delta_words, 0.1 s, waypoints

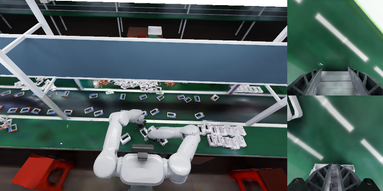R 68 1248 428, -14 98 17, -77 0 -64, 6. L 0 1248 511, 11 98 -13, 77 0 64, 42. Camera 1263, 1 79 62, 100 -1 0

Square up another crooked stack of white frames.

R right 8 up 1 near 10 tipaway 0 close 1 L right 5 up 1 near 6 tipaway 0 close 1
